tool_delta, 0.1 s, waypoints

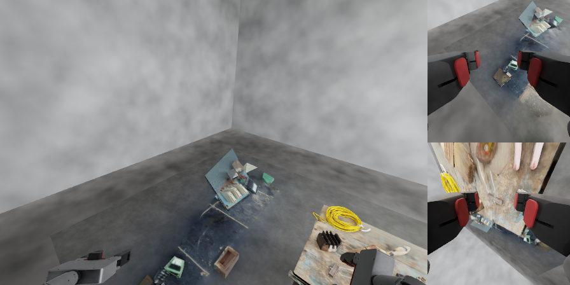R 536 769 467, 23 80 55, -53 58 -62, 106. L -439 832 579, -4 67 74, 100 3 3, 106. Base. Camera 824, 1 40 92, 100 -3 0

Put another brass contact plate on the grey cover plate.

R500502499500500499500 L500500499500500500500 B500500500
